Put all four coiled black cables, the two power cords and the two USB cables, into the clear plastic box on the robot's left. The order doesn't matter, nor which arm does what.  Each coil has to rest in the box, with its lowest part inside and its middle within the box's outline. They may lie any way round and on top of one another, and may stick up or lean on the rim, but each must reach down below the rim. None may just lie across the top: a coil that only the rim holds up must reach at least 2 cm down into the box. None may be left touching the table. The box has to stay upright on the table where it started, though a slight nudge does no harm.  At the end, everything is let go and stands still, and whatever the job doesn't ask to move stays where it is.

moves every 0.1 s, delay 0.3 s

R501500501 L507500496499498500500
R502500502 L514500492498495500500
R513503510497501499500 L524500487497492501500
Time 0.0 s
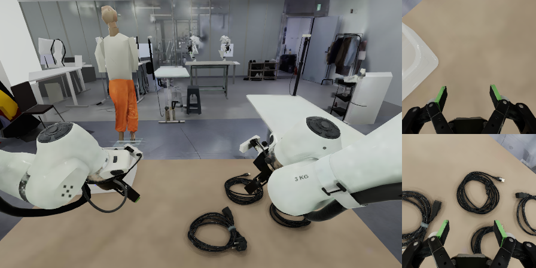C526 R544617388482584551579482559083e589506265 L434624383517588544583511445083e386508267

R522505517494503499500 L527499485496490502500
R526505523493503499500 L530499483495489502495
R523504521494502499500 L530499484495489501495
R522505519494503499494 L529500484496489501494
R524504519494503499494 L530501484496489501500
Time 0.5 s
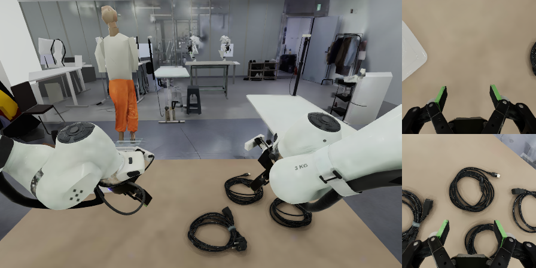C526 R552618394485588546581484557083e589506269 L446624376510591540590509457082e391508265

R524504521494503499493 L530501484496489500500
R525504520494503500500 L530500485495490500500
R524505520493503500500 L530501485495490500500
R524505520493503500500 L531500485496489500500
R524504521494503500500 L531500484496489499494
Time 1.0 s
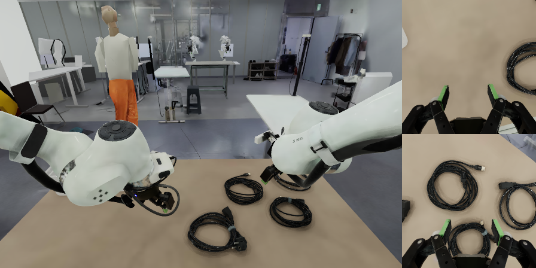C526 R565621403489592537584489553075e589507279 L462624367503594533597506475076e395508266

R524504521494503500500 L530501484496489499494
R514502512496501500500 L518501491497494500500
R512502511496501500494 L516500493498495500500
R512502510496502501494 L516500492498493499500
R517503513496503500495 L521500488497494499500
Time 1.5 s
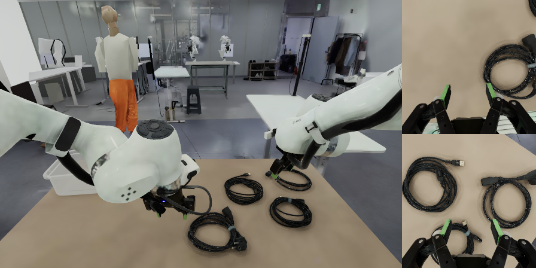C526 R577623413491596527586494550074e588510290 L477625359499596526600503491070e399509271

R508501509 L511500494498497500500
R504501505498500500500 L507500498499497500500
R506501505498501500500 L508500496499496500500
R509501508 L511500494499497500500
R506501507499501501500 L509500496499498500500
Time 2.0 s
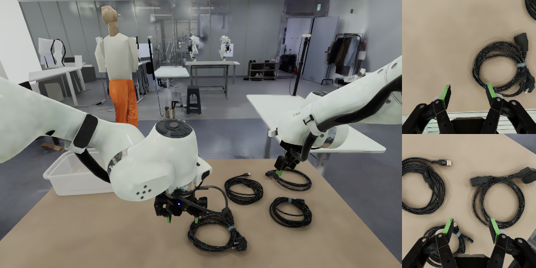C526 R582624416491597522588497548068e588511296 L483625356498597523600502501070e400509275

R504501504498501501500 L507500497499498499500
R506500504 L507500497499497499500
R505501505 L507500496
R505501505499500500500 L507500495499498500500
R503500503 L504500498
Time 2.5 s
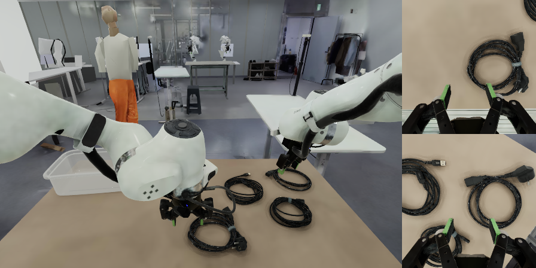C526 R585625419491598520589499546068e588513298 L487625354498598521600500506070e401510277

R501500502
hold
hold
hold
hold
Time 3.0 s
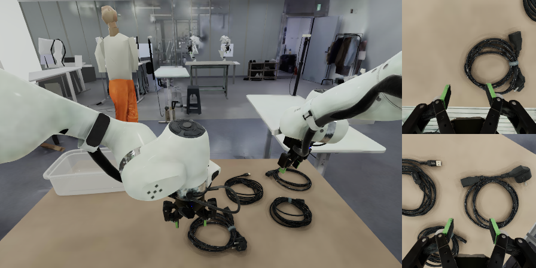C526 R587625420491598519589499546068e587514301 L489625353498598520600500508070e402510279

R499506501 L500505502
R498512503500501500500 L500511503
R496524505 L501524505
R494531507500502500500 L501532507500502500500
R495532507 L501533508
R497529508 L501529508
R498520506 L500520506
R498515505 L501515503
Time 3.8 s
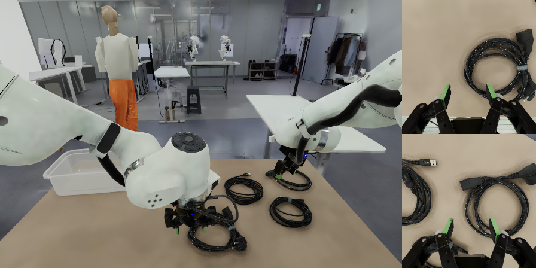C526 R585638422492598519590499544068e586517306 L489637355498598520600501506070e403512287

R499507503500500500460 L501507502501500499460
R500503502500500500460 L501504501501500499460
R501501501500500500460 L500502500500500500460
R500500500500500500460 L500501499500500500460
R500500500500500500460 L501500499500500500460
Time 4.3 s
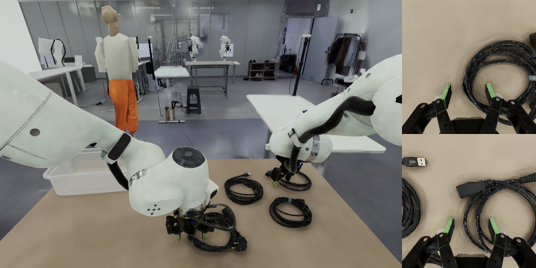C526 R584645424492598519590499544056e585520312 L489644357498598521600500506059e405515294

R500501499500500500463 L500500499500500500460
R500501499500500500463 L499501499500500500467
R500501499500500500463 L498502499500500500475
R500488499 L498489499500500500475
R500475499 L498475499500500500475
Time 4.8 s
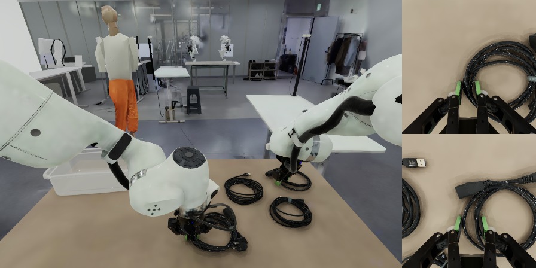C526 R584644424492598519590499544037e585519311 L489644357498598521600500506025e405514293

R500455500 L500455499
R501445500 L500446498
R501466500 L500467498
R501490501 L500490500
R502505502 L502505500
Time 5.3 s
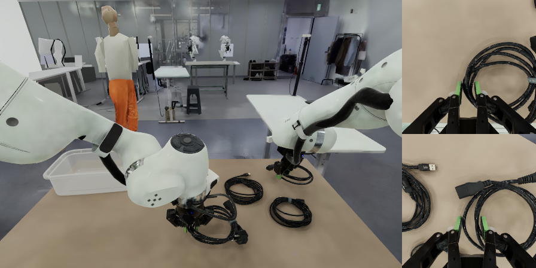C526 R584630424491598519590499544037e586517307 L489629357498598521600500506025e403512286

R501500503 L502500501
R500494502 L501496501
R501496501 L501497500
R501498501
hold
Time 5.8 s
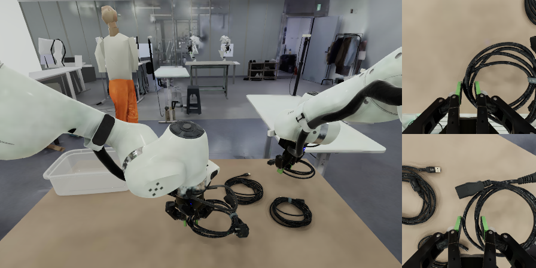C526 R584628424492598519590499544037e586515304 L489627357498598521600500506025e402511282

hold
hold
hold
hold
hold
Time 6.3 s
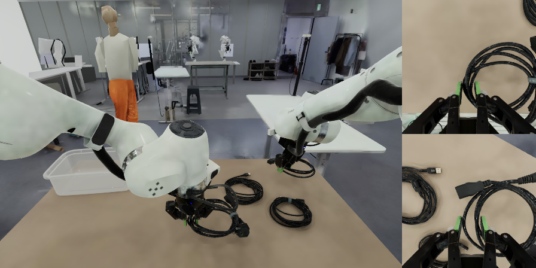C526 R584627424492598519590499544037e586515304 L489627357498598521600500506025e402510280

R497500500 L493488504
R494500499 L486476509
R487500499500501500490 L479469513
R483500499500502500490 L479474512
R481500500500503500490 L479478512
R488500500 L485484509
R484500500500502500490 L482488511
R477500500500503500490 L477493514
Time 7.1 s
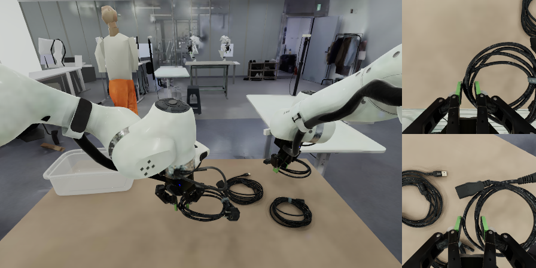C526 R577627424492598519591499541037e585515304 L480614363498598521600500506025e399509273

R468501500501504500490 L469496521
R470501500501504500490 L470498519
R473501500500504500490 L472501517
R472501500500504500490 L471500518
R471501501500504500490 L471500519
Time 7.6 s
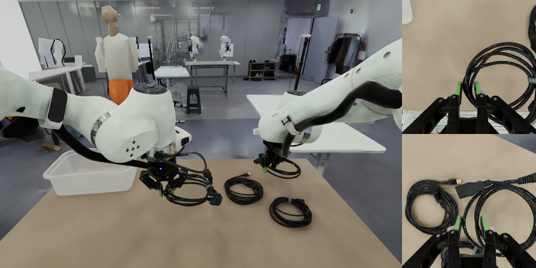C526 R565627423493598520593499536037e582515304 L467610371498598521600501506025e397508270

R472501500500504500490 L472501519
R472500501500503500490 L471501519
R471500500500503500490 L471501519
R471501500500504500490 L472501519
R472501500500504499490 L472501519
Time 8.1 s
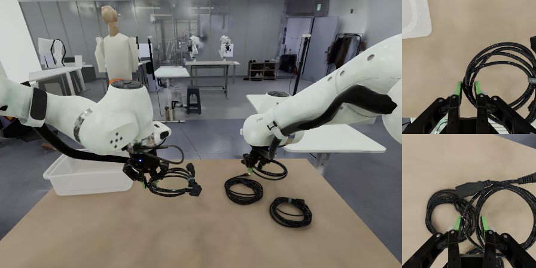C526 R550627423494598520595499530037e578516304 L452610381498598521600501506024e395508270

R472501500500504499490 L472501520
R471500500500504500490 L472501520
R471501500500504500490 L472501520
R472501500500504500490 L472501520
R471501501500503500490 L472501520
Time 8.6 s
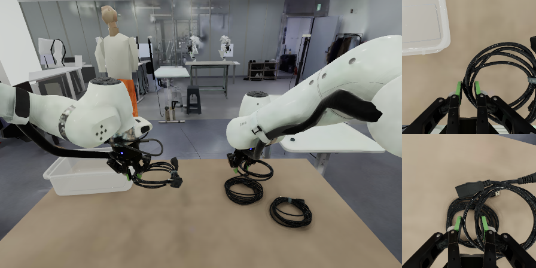C526 R535627423496598520597499523037e573518306 L436610391498598521600500506024e393508273

R471500501500503500490 L472501520
R471500501500504500490 L472501520
R471500500500504500490 L472501520
R471501500500504500490 L472501520
R472501500500504500490 L472501520
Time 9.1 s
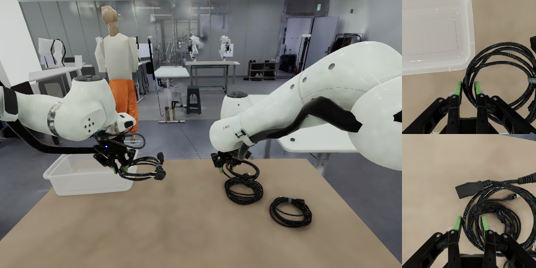C526 R519627422497598521599499516037e567521308 L421610401498598521600500506024e391509278

R471501500500504499490 L471501520500501500490
R471501500499504499490 L472501520
R471500501499504500490 L472501520
R472500501500503500490 L472501520
R471501500500503500490 L471501519
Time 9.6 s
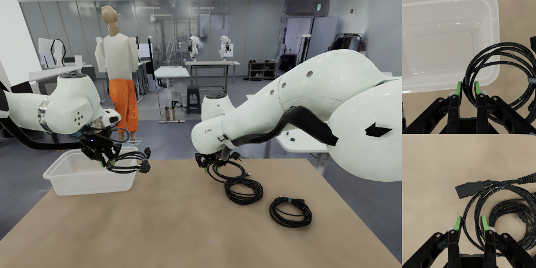C526 R504628422500598521600499509037e561525310 L405610410498598521600500506024e389510285

R470501499500504500490 L471501520
R471501501500504500490 L472501520
R472500501500504500490 L472502520
R471500501500504500490 L473508518
R470500501500504500490 L473513518
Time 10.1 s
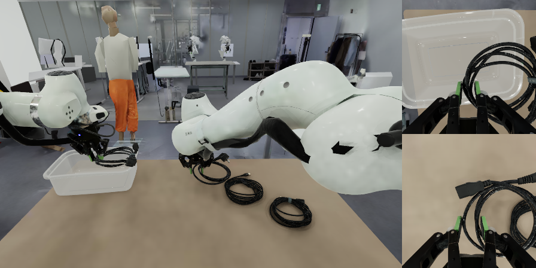C526 R487628421501598521600499501037e553532313 L388610421498598521600500506024e386512294

R471502501499504500490 L482525513
R471502501499503499490 L490532509
R473508500500503500490 L498537503
R475513500500503500490 L499535502
R487512501 L500521501
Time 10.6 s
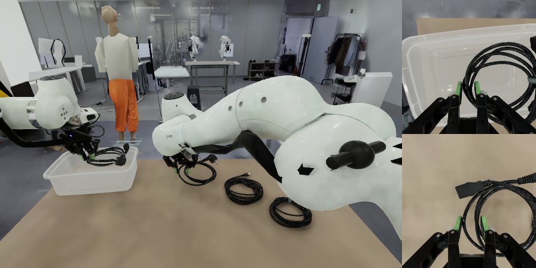C526 R474628421502598520600499495037e546540315 L379619427499598520600500506024e383515302

R494513503 L500518501
R499514501 L499517500
R497518500 L499522500
R497513500 L500516501
R498509500 L500510501
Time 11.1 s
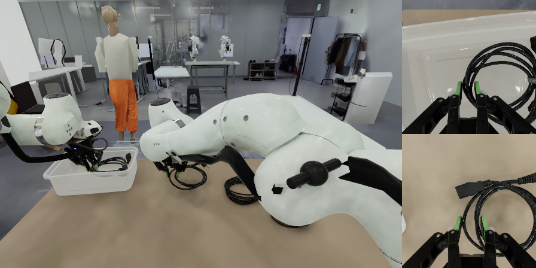C526 R467634421503598520600498492037e541547318 L379631428499598521600500505024e383518307

R500508500 L499510500
R500511500 L499512500
R500510500 L500510501
R499505500 L500505501
R499505500 L499506501
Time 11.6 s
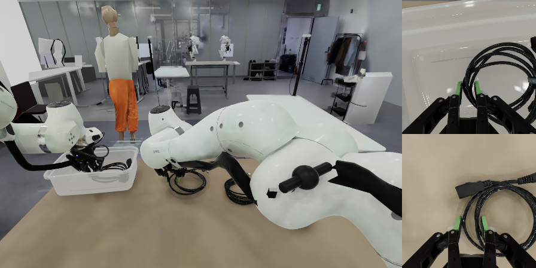C526 R466640421503598521600498492037e540549319 L379638428499598521600500505024e382520310

R499507500 L499509501
R500507500 L499509500
R500505500500501501524 L499508500500501501524
R500502500500501501524 L499506500500501501524
R500502500500500500524 L499506500499500501524
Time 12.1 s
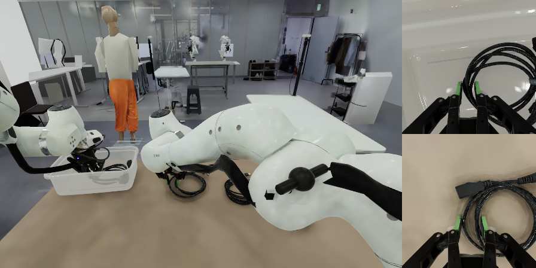C526 R466643421503598521600498492037e540550319 L379640428499598521600500506024e382521311

R500502500499500500518 L500503500500500500518
R500502500499500500509 L500502500500500500509
L500502499
L499502499
hold
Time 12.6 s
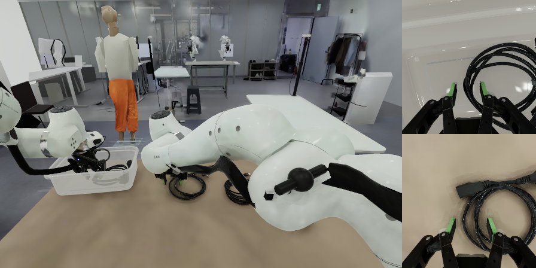C526 R466643421503598521600498491061e540551319 L379641428499598521600500505049e382521312

hold
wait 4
R500485500 L500498500
R501470500 L500496500
R502464498 L500495500
R511459498 L501481499
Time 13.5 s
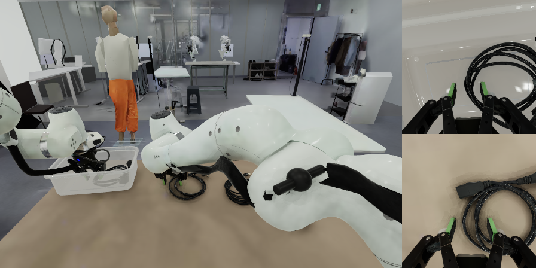C526 R466642421503598520600499491061e540550319 L379641428499598521600500505048e382521311

R518455500 L501467498
R535451500 L504457497
R545458499 L507460496
R542479499 L514468497
R534490500 L519470496
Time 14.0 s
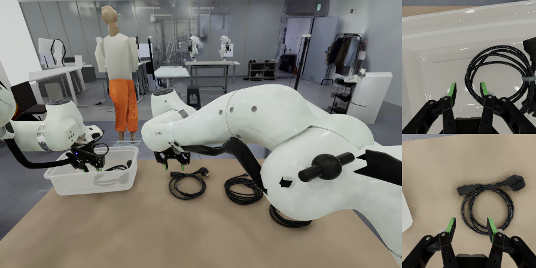C526 R473618422503598520600499491061e545541316 L379629428499598521600500505048e383518307

R518498499 L514481496
R521498499 L515483496499498501500
R528496500 L520483496
R525497500 L520483496
R525499499 L515487495
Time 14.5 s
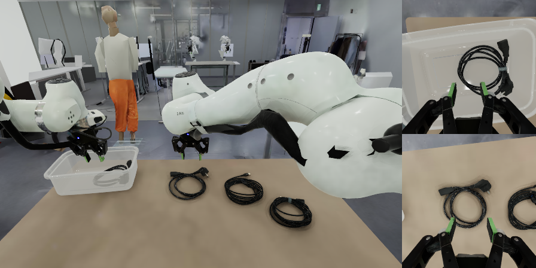C526 R488612422503598520600499491061e555530311 L386617427499598521600500506048e385515300

R526502498 L512493496
R538501500 L521491495500499500505
R539498500 L523490494500498500505
R535500499 L520493494499498500507
R534501499 L521496495
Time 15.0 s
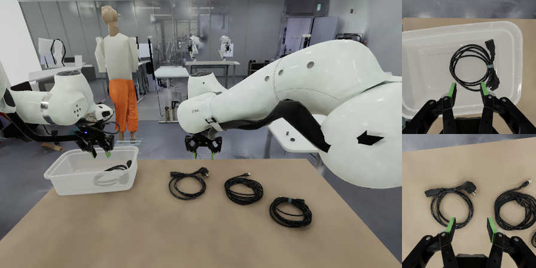C526 R504611423503598520600499491061e561524308 L397610425498598521600500507048e387514298

R536501500 L522497496
R536500499 L522497496
R535500499 L521499495500498500500
R535500499 L521499495
R535500499 L521499495
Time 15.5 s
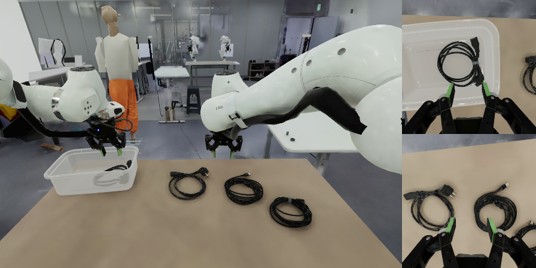C526 R522611424503598520600499491061e568519305 L409608423498598520600500508055e389513297

R535501499 L521499495
R534501499 L521499495500499501506
R534501499 L521499495500498501506
R535501500 L522499495500498501506
R535502500 L521500496
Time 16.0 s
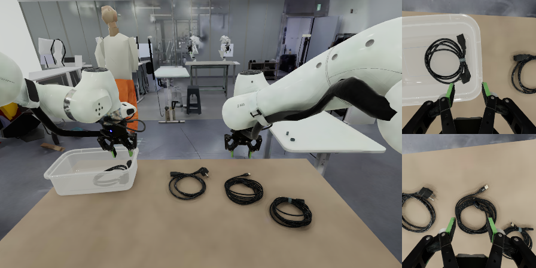C526 R540611424503598520600499491061e574516302 L420608421498598521600500510056e391513296

R535502499 L521501497
R534502499 L521502497499499500500
R534501499 L522503496
R534502499 L521503496500498500500
R535502499 L521504496
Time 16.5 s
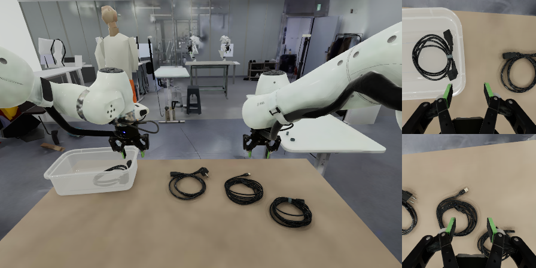C526 R559612425503598520600499491061e579514300 L432608419497598521599500511063e394514297

R535502499 L521505497
R534502500 L521508498
R534503500 L521508498500499501500
R534502499 L520508497
R535502499 L520508497500498500500
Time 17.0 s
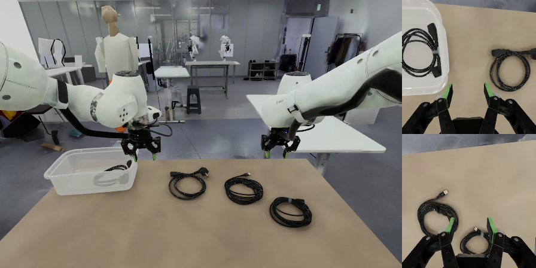C526 R577612426503598520600499491061e584513299 L444611417497598520599500513063e396515299

R534502499 L519510497
R534502500 L518511498
R534503500 L519512498
R534503501 L518512498
R531502501 L516511499500498501500
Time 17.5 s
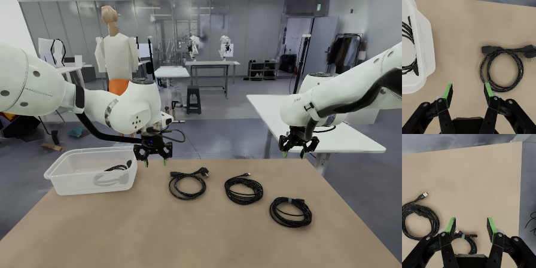C526 R595613426503598520600499491061e587513300 L454617415497598520599500515063e399517303

R526501501 L514509499
R520501500 L511506499
R511501500 L505503499
R509501500 L503503500
R510501500 L505503500
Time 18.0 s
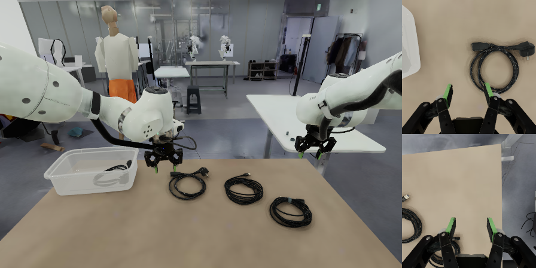C526 R611614426503598520600499491061e590514301 L463622414496598520599501516063e402519306

R512501499 L507504500
R509501499 L505503500
R506501499 L503502500
R508501499 L503502500
R509501499 L504502500
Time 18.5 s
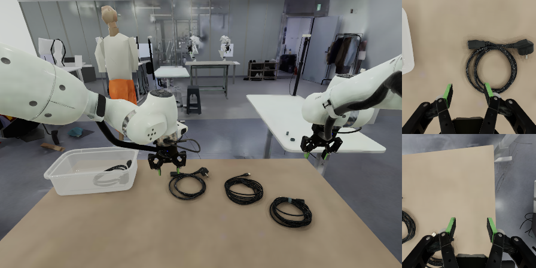C526 R615614427503598520600499491061e591514302 L465624413496598520599501516063e404520307

R508501500 L504502500
R504501500 L502501500
hold
hold
hold
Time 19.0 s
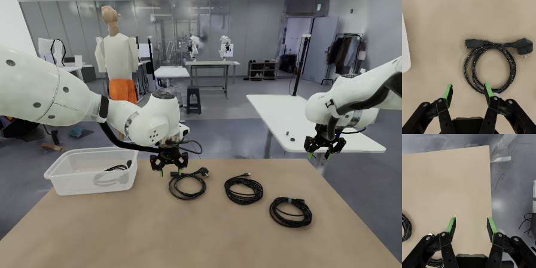C526 R619615427503598520600499491061e591514303 L467625413496598520599501516063e404521308

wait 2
L500506501
L500512503
L501525506
L501532509500501499500
L501533509
L500528508
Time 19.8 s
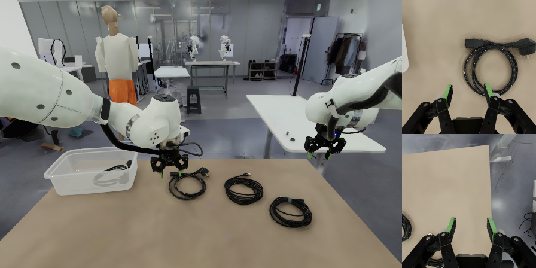C526 R619615427503598520600499491061e591515303 L466630414496598520599501516063e405523310

L500519506
L500515505
L500509503501500500460
L500505501501500500460
L501501500501500500460
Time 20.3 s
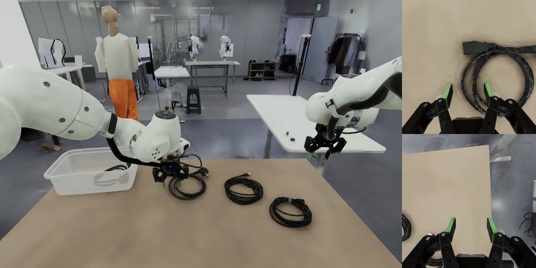C526 R619615427503598520600499491061e591515303 L466643417497598519599500515063e407527316

L500500500500500500460
L500501500500500500460
L500502499500500500465
L500489499500500500465
L500476499500500500465
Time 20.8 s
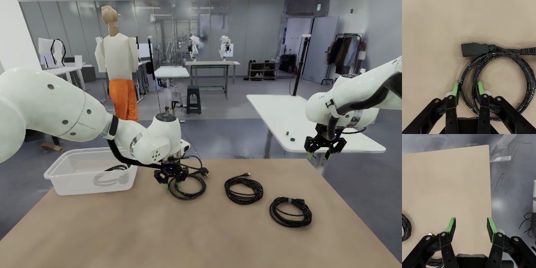C526 R619615427503598520600499491061e591515303 L466644418497598520599500515035e407528316

L500456499
L500446499
L500467499
L500491499
L501507500
